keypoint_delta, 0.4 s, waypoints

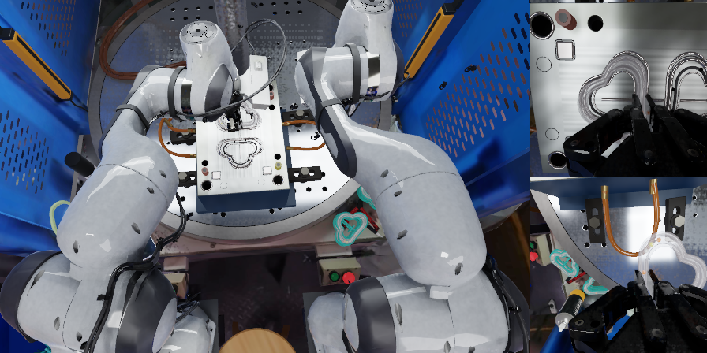R 177 755 458, 0 100 0, -6 0 100, 11. L -75 808 456, 14 99 1, 9 -1 -100, 11. Camera 1115, 0 94 35, 100 0 0

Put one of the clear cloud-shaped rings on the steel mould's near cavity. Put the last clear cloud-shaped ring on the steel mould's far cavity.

R500500500499500512500500491 L501501501502500480498500521
